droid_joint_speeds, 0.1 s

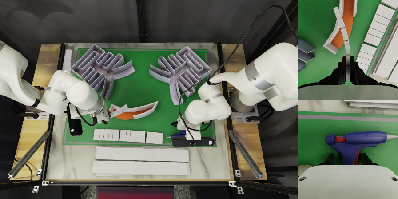R joints 24 -4 -23 2 27 -69, -133 -229 19, 0 0 -100, -2 100 0, 60. L joints -15 -10 -39 3 44 -215, -104 138 132, 3 -9 -100, -96 -29 0, 7. Camera -332 -57 970, 34 1 -94, 0 -100 -1

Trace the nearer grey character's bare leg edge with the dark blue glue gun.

[-0.02, -0.36, -0.05, -0.02, 0.39, 0.02, 0.21, 0.00, 0.00, 0.00, 0.00, 0.00, 0.00, 1.00]
